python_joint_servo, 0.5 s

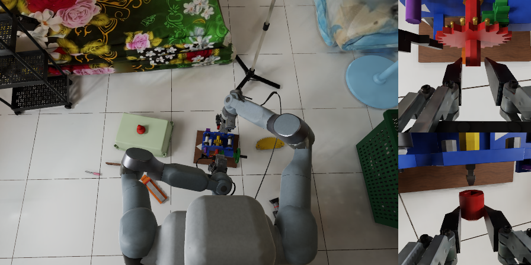R joints 20 79 -102 53 -12 34 -31, 564 -67 150, 2 16 -99, 11 98 16, 26. L joints 11 -74 78 -101 -107 -8 -80, 355 -42 157, 49 0 -87, -11 -99 -6, 25. Camera 59 51 1515, 32 0 -95, 0 -100 0
right.servo_j([0.342, 1.372, -1.783, 0.929, -0.216, 0.595, -0.536])
right.gripper.move(0.026)
left.servo_j([0.186, -1.291, 1.369, -1.762, -1.872, -0.139, -1.391])
left.gripper.move(0.025)

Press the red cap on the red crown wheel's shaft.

right.gripper.move(0.012)
left.servo_j([0.180, -1.300, 1.385, -1.724, -1.877, -0.142, -1.358])
left.gripper.move(0.021)
